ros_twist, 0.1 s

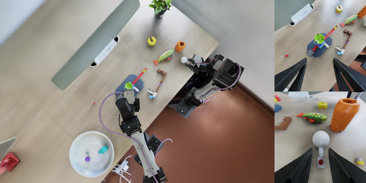R 180 -429 23, 83 17 -52, 20 -98 0, 39. L 311 42 226, 40 -41 -82, -71 -70 0, 63. Camera 240 50 1176, 7 -7 -100, -75 -66 0

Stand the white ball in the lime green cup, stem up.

right_twist: {linear: {x: 0.000, y: 0.000, z: 0.000}, angular: {x: 0.00, y: 0.00, z: 0.00}}
right_gripper: {position: 0.041}
left_twist: {linear: {x: 0.000, y: 0.000, z: 0.000}, angular: {x: 0.00, y: 0.00, z: 0.00}}
left_gripper: {position: 0.062}
